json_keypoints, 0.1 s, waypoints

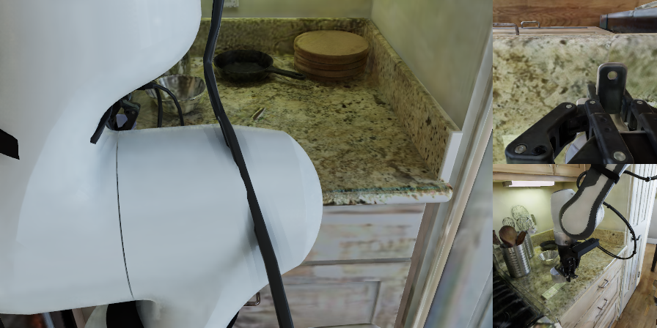R 470 121 67, -1 1 -100, 7 100 1, 24. Camera -250 -54 522, 82 -8 -57, -9 -100 0
{"arm": {"points": [471.8, 119.9, 187.1, 468.7, 99.4, 66.9, 471.9, 143.0, 67.3]}}

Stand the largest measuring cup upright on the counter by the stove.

{"arm": {"points": [478.8, 126.5, 155.5, 478.7, 116.5, 35.5, 480.4, 136.5, 35.5]}}
